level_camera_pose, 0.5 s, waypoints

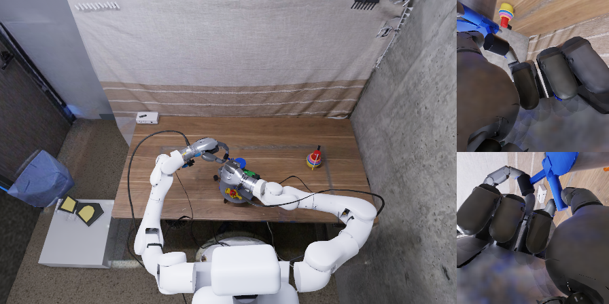R -18 1081 594, -3 63 78, 83 45 -33, 11, tips -44 -155 227, -43 -171 228, -22 -142 136, 2 -144 130, 17 -149 127. L -29 1051 643, 63 76 -15, 30 -6 95, 28, tips -73 151 214, -70 186 215, -40 150 120, -16 154 117, 1 158 112. Camera 1402, -1 84 54, 100 2 0
R496770399497563578583545467011t500500500i500500500m500500500r500500500l500500500 L493763411563576485530494595028t500500500i500500500m500500500r500500500l500500500

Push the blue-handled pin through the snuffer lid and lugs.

R496770399497563578582545466030t496508504i497493503 L493763411563576485530494595000t502505499
